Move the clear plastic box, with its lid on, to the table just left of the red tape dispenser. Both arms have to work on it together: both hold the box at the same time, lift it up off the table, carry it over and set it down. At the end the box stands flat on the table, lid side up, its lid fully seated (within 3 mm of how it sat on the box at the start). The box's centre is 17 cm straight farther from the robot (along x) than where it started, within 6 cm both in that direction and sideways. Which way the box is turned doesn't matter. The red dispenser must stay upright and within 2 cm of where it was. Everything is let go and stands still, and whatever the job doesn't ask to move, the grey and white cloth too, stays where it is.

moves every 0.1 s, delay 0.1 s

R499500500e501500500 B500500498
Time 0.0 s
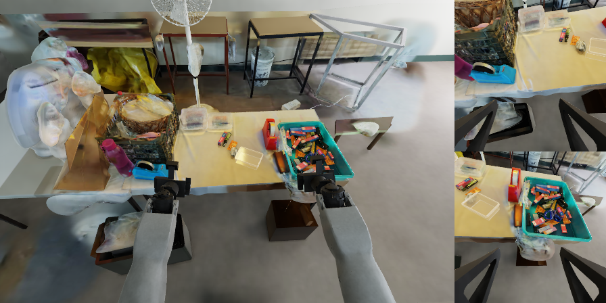C552 R585680363506560580599485503089e580653211 L446685359494561579599512498089e453654207 E500551

R495501499500499500500e503500498
R491502498501497499500e507499496
R487503497502495499500e512499494
R483505494502494499500e517498492
R482507491502494498500e520497490
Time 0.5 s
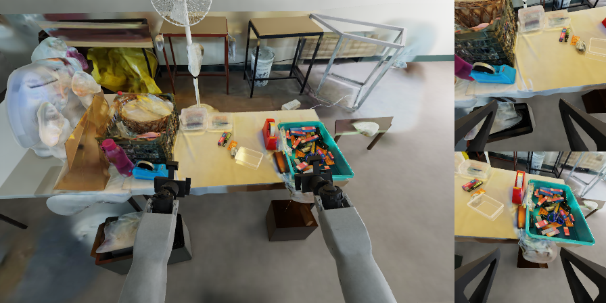C552 R581680362503558581599485507089e583653210 L446685359494561579599512498089e453654207 E500551

R479509489502493498500e523496489
R477511486502492498500e526495488
R475514482502491498500e529494486
R474517477501491499500e530493485
R474520472500491499500e532491484
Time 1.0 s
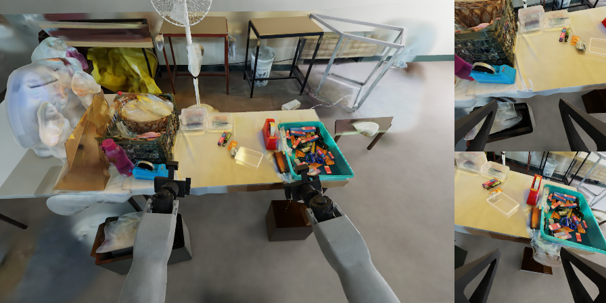C552 R568684357493555583596482520089e594651205 L446685359494561579599512498089e453654207 E500551

R474523467500490500500e533489484
R475525463499490500500e535488484
R479528458498491500500e535486484
R480529454498491501500e535485485
R483530450497492501500e534483485
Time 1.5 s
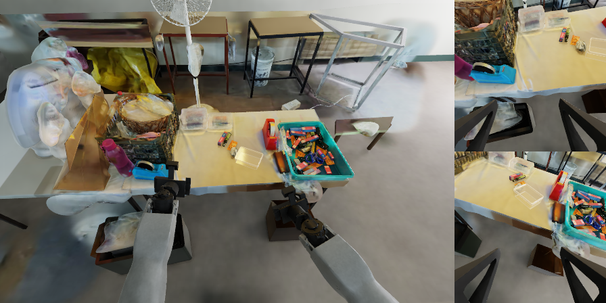C552 R554694340478555581592484535089e609646198 L446685359494561579599512498089e453654207 E500551

R486531447495493501500e534482486
R489530445495494501500e533481487
R493528445495494502500e531481488
R497528444494495502500e530480488
R500527445494496501500e528480490
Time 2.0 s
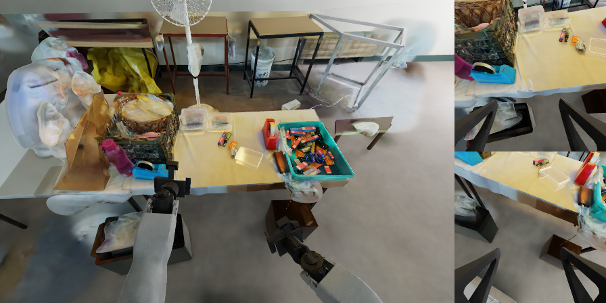C552 R546708314467559574588491546089e624638192 L446685359494561579599512498089e453654207 E500551

R501524447494496501500e525481491
R504520451495497501500e523482492
R506517456495498501500e520483493
R506515461495498500500e517485495
R506512468496499500500e513488496
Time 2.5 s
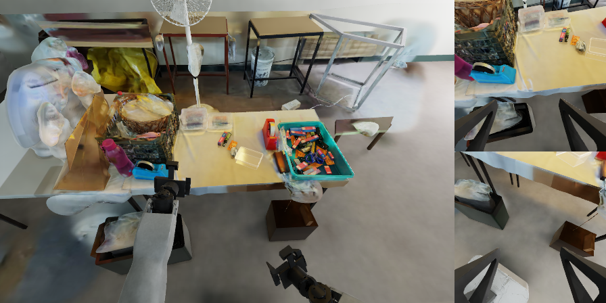C552 R547719289462565566585498552089e635629188 L446685359494561579599512498089e453654207 E500551

R504508476497500500500e510491497
R503505485e506494498
R501502493e503497499
R500501497
R500501497
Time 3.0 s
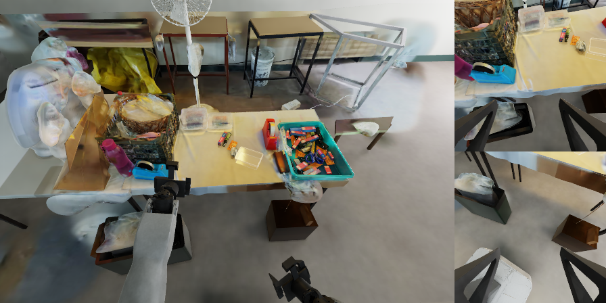C552 R548721284462567564585499552089e638627187 L446685359494561579599512498089e453654207 E500551

R500501497
R500501498
hold
L504501500500501500500e498500499
L516502499500505501500e494500498
L533505496500511501500e488499496
L546509491499516501500e482498494
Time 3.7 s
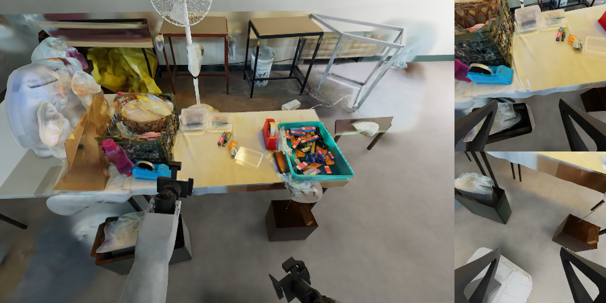C552 R548721283462567564585499552089e638626187 L451685359498561579599512494089e452653207 E500551

L555514483498519502500e477497492
L562520474498522503500e472496491
L566527462497525502500e469494489
L565533450494526502500e467493489
L559537439493526503500e465491488
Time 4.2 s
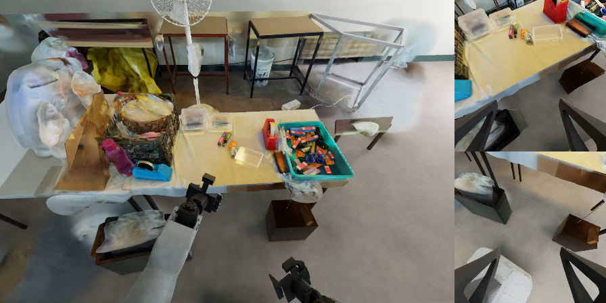C552 R548721283462567564585499552089e638626187 L485694347526564572589512456089e441652203 E500551

L553539430493526503500e465490489
L544539424492525502500e466489488
L533539422491522502500e468489489
L524534426492519502500e472489491
L516527437493516501500e476490493
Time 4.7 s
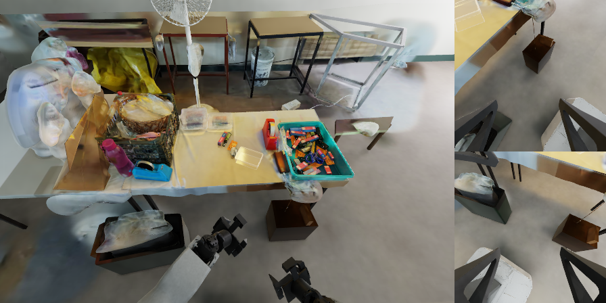C552 R548721283462567564585499552089e638626187 L512713310551573545562505422089e426647198 E500551

L509520450494512501500e482492495
L502511471497507501500e489495497
L499504489e495498499
hold
hold
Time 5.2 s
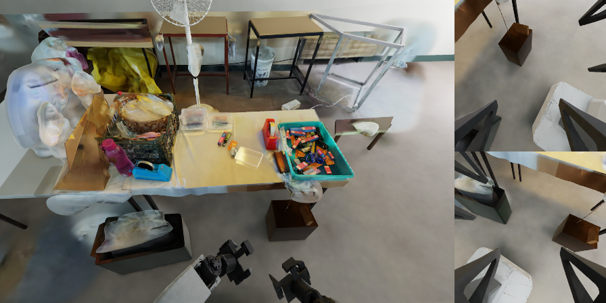C552 R548721283462567564585499552089e638626188 L516721292556577531550499413089e420644195 E500551

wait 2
B505500500
B510500500
B515501500
B519501500
B520501500
B521502500
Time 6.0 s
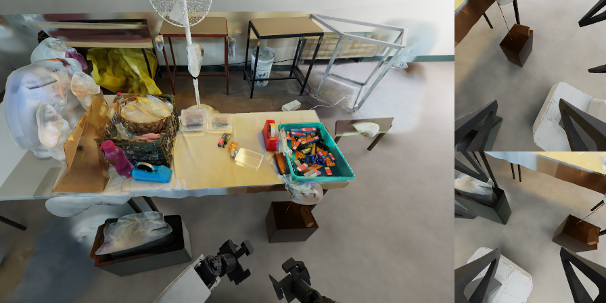C552 R548721283462567564585499552089e638626187 L516721292556577531549499413089e420644195 E500551

B520502500
B520502500
B520502500
B520502500
B521502500
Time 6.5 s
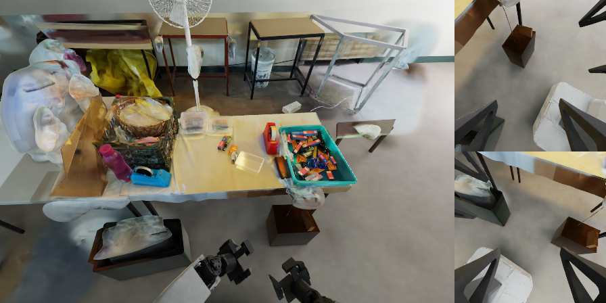C552 R548721283462567564585499552089e638626187 L516721292556577531549500413089e420644195 E500551

B521502500
B521502500
B521502500
B520503500
B520503500
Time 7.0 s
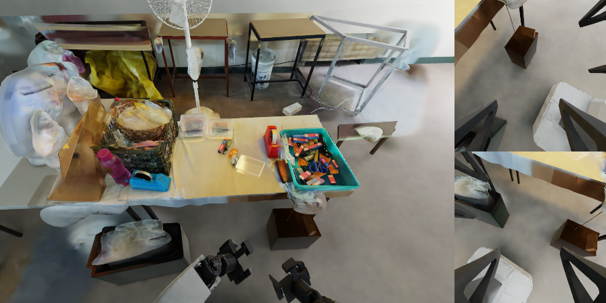C552 R548721283462567564585499552089e638626187 L516721292556577531549500413089e420644195 E500551

B520503500
B520502500
B520502500
B520502500
B520502500
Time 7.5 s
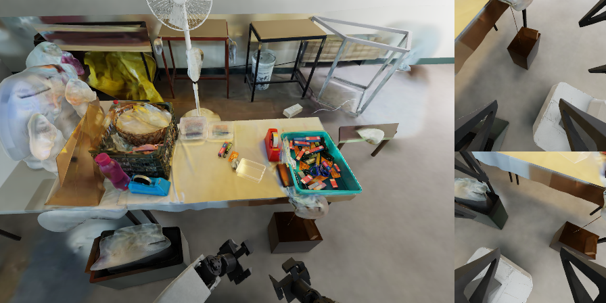C552 R548721283462567564585499552089e638626187 L516721292556577531549500413089e420644195 E500551

B520502500
B521502500
B521502500
B521502500
B521503500
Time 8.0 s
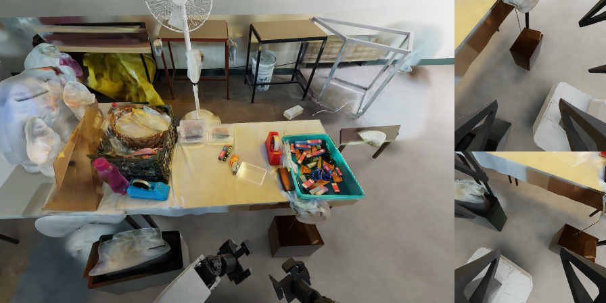C552 R548721283462567564585499552089e638626187 L516721292556577531549500413089e420644195 E500551

B520503500
B520503500
B520502500
B520502500
B520502500
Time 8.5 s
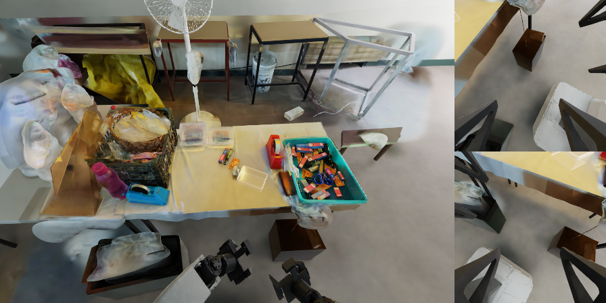C552 R548721283462567564585499552089e638626187 L516721292556577531549500413089e420644195 E500551

B520502500
B520502500
B521502500
B521502500
B521502500
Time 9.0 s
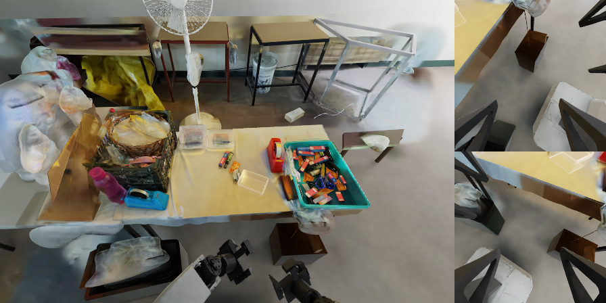C552 R548721283462567564585499552089e638626187 L516721292556577531549500413089e420644195 E500551

B521503500
B520503500
B520503500
B520502500
B520502500
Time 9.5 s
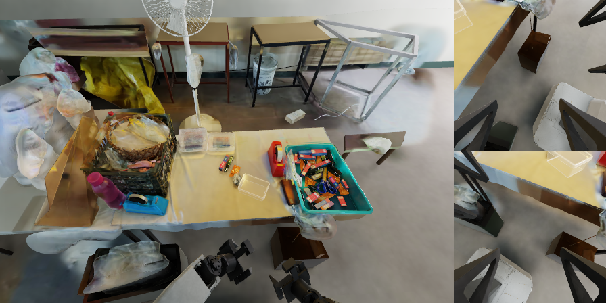C552 R548721283462567564585499552089e638626187 L516721292556577531549500413089e420644195 E500551

B520502500
B520502500
B520502500
B520502500
B521502500
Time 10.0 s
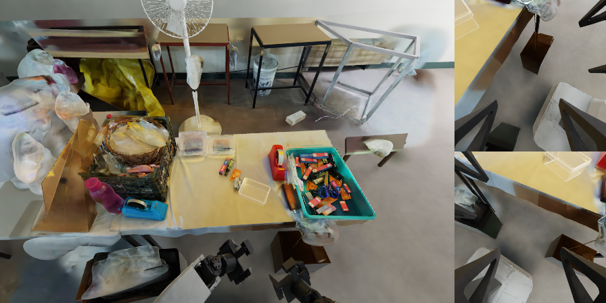C552 R548721283462567564585499552089e638626187 L516721292556577531549500413089e420644195 E500551

B521503500
B521503500
B521503500
B520502500
B520502500
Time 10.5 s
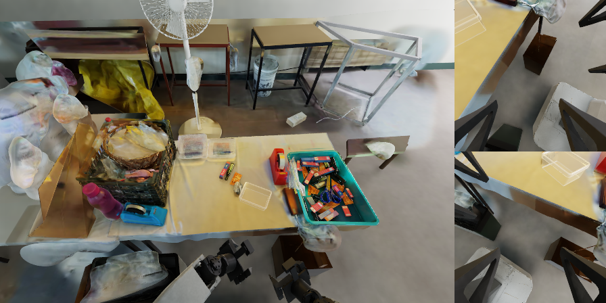C552 R548721283462567564585499552089e638626187 L516721292556577531549500413089e420644195 E500551

B520502500
B520502500
B520502500
B520502500
B520502500
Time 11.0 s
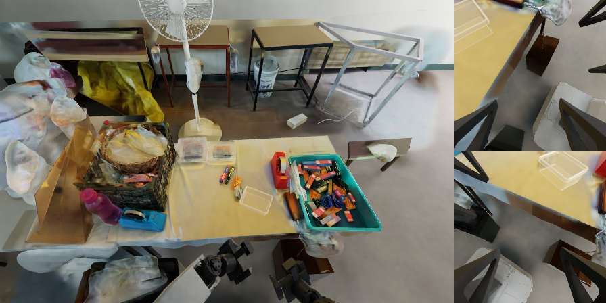C552 R548721283462567564585499552089e638626187 L516721292556577531549500413089e420644195 E500551

B521503500
B521503500
B521503500
B521502500
B520502500
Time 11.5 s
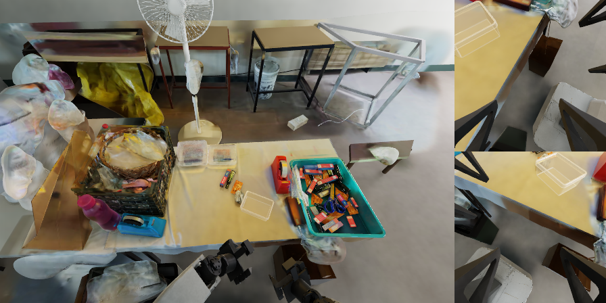C552 R548721283462567564585499552089e638626187 L516721292556577531549500413089e420644195 E500551

B520502500
B520502500
B520502500
B520502500
B520502500
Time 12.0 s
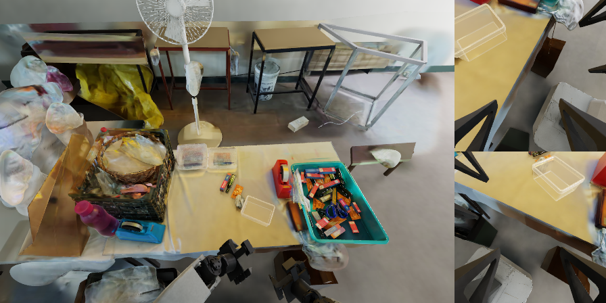C552 R548721283462567564585499552089e638626187 L516721292556577531549500413089e420644195 E500551

B520502500
B520503500
B520503500
B521503500
B521502500
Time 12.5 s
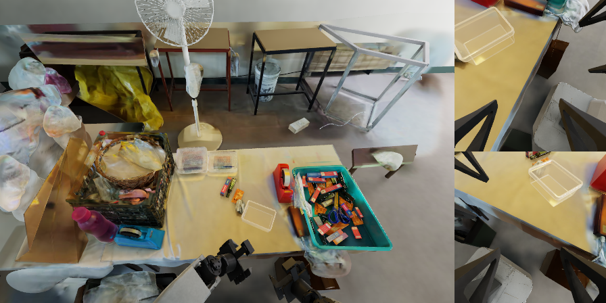C552 R548721283462567564585499552089e638626187 L516721292556577531549500413089e420644195 E500551

B521502500
B521502500
B520502500
B520502500
B520502500
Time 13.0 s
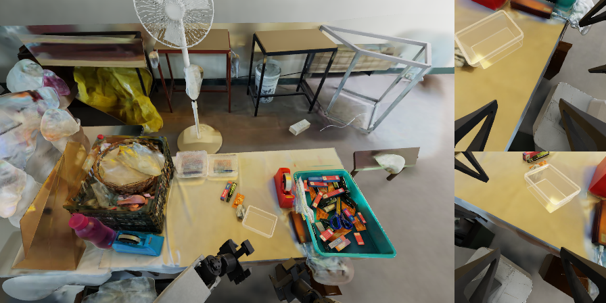C552 R548721283462567564585499552089e638626187 L516721292556577531549500413089e420644195 E500551

B520502500
B520503500
B520503500
B520503500
B521502500
